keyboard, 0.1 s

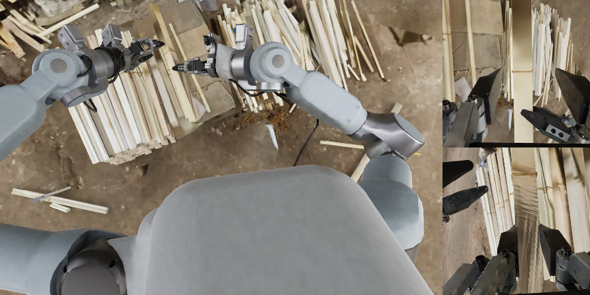R -122 784 346, -80 57 21, 60 76 23, 21. L -176 744 383, 44 72 54, 71 -65 27, 53. Camera 1206, 0 99 15, 100 0 0

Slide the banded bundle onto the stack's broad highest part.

R> x21 L> d9 f10 w3
